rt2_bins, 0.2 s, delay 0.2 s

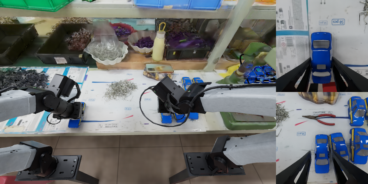R 234 -156 61, 57 -2 -82, -2 -100 2, 55. L 213 264 25, 33 0 -94, 0 -100 0, 52. Camera -92 -7 552, 63 -3 -77, -2 -100 2

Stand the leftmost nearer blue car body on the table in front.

0 128 128 124 128 127 127 116 128 128 128 128 128 128 187
